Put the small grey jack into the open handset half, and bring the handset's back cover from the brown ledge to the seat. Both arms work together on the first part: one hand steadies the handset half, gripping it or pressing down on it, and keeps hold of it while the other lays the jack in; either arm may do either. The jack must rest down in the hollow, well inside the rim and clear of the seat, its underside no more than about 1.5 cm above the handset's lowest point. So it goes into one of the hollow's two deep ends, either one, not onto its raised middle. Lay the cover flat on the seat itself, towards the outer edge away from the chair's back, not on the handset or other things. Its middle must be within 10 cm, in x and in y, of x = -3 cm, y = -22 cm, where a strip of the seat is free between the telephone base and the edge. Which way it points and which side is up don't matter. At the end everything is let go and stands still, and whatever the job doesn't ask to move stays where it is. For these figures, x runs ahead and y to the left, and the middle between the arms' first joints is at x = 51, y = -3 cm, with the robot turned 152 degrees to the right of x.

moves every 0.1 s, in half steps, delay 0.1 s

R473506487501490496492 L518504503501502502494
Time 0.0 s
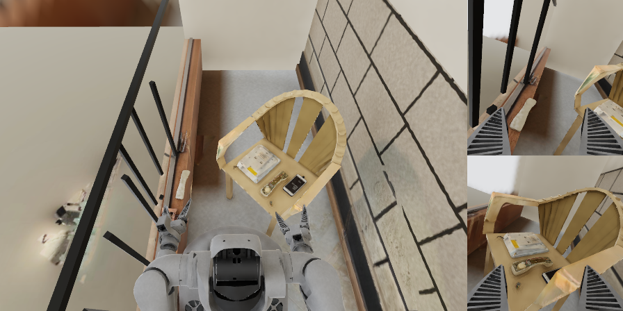C556 R563766358498536593594469513119e564694203 L434773370501535593594467512119e451727209

R447510474502480491492 L535508506499506504493
R431516464499476490495 L542512507499506504500e443502498
R453510476498486494500 L528508504e436500496
R454518486498482494494 L541508505499508504495
R441528490499474490494 L554510507497510505495
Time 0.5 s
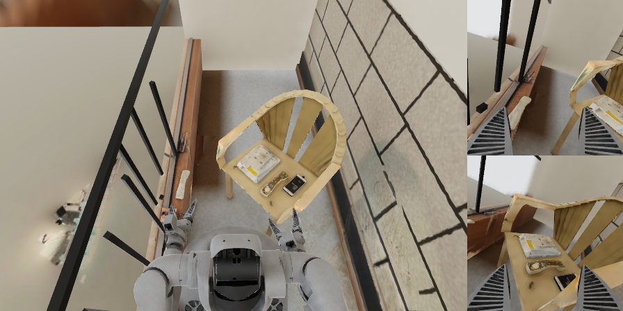C556 R552769352487536592589463528108e568692203 L443775372504536593595469508109e444728209

R452522493500478492500 L542508507499508504500
R457526510497476490494 L542512508499508504495e468520512
R452540520496470487494 L553514511500508506495e467526516
R463526521499478490500 L545506510500508506500
R470526534499480488493 L540506509499506504495
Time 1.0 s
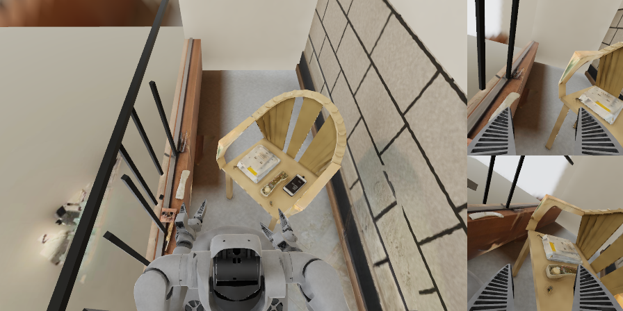C556 R540777353470540587577457547098e577703206 L455777374509537592596473502101e438733211

R469538544494476485493 L547510511497508505495
R474526547496478487500 L542510508499508504500
R476518553498478486494 L543512510499508504495
R471524558495476483494 L551514510497508505495
R477516555495482485500 L543510510497508505500
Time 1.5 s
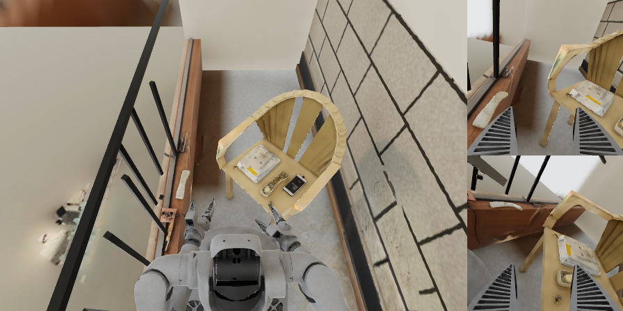C556 R534787362460551576560452564085e589724218 L467780376513539591597476496090e436739216

R473512556495480483494 L543512512499510504495
R465518558490476480493 L554514513498512507494
R475506549495482485500e547576611 L540512509497508505500
R475500551497482482494 L541510513499508504495
R465514550491478478494 L556516515498512507495
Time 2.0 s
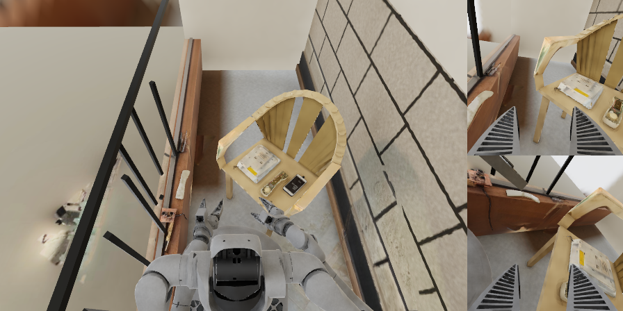C556 R527793371456563564541451577075e603744247 L478782378519541589597480489082e436747223

R471510565491476469490 L565518516496514507500
R479502569494476466493 L564516519498514507500
R488494574496476466490 L562516519498514507500
R493490577498476463494e514474717 L562516519498516507500
R500484577498474463490e500462700 L536508515499510504500
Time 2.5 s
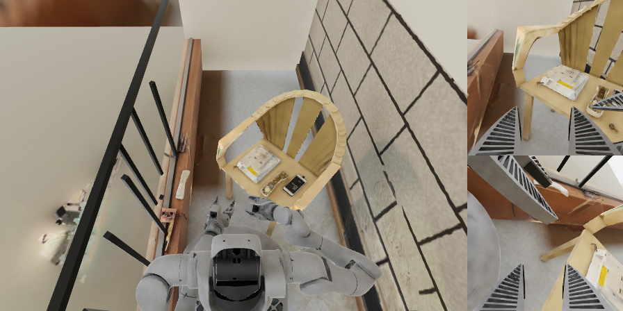C556 R518800378460579546513455589059e612748289 L494787382528545585596484477079e436756232

R503478580499472463493e490450686 L510502507
R508476577501470462490e489440662
R511476572502468464494e488436637
R512476563504468470490e493438598
R515482550503468476493
